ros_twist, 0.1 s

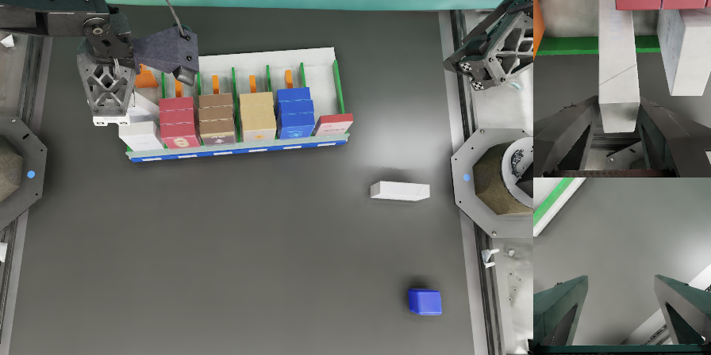R 154 -295 215, 29 33 -90, 75 -67 0, 43. L 108 218 125, -6 21 -98, -99 -12 3, 19. Camera -137 -3 677, 21 -3 -98, 1 -100 4

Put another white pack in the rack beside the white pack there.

right_twist: {linear: {x: 0.000, y: 0.000, z: 0.000}, angular: {x: 0.00, y: 0.00, z: 0.00}}
right_gripper: {position: 0.043}
left_twist: {linear: {x: -0.004, y: 0.008, z: -0.032}, angular: {x: 0.00, y: 0.00, z: 0.00}}
left_gripper: {position: 0.008}
